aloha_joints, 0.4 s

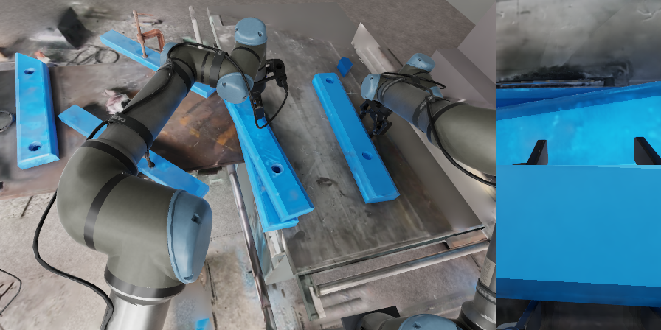R joints -104 -136 -72 -67 100 -108, 692 -634 13, -2 21 -98, 100 5 -1, 87. L joints -117 -145 -39 -74 85 59, 720 -178 145, 13 -20 -97, -99 -5 -12, 77. Camera 94 30 799, 52 -18 -84, -19 -98 9
[-2.047, -2.535, -0.682, -1.285, 1.484, 1.034, 0.87, -1.811, -2.375, -1.249, -1.163, 1.745, -1.877, 0.99]

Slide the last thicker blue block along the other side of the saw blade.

[-2.047, -2.535, -0.682, -1.285, 1.484, 1.034, 0.88, -1.768, -2.339, -1.311, -1.126, 1.749, -1.835, 1.00]
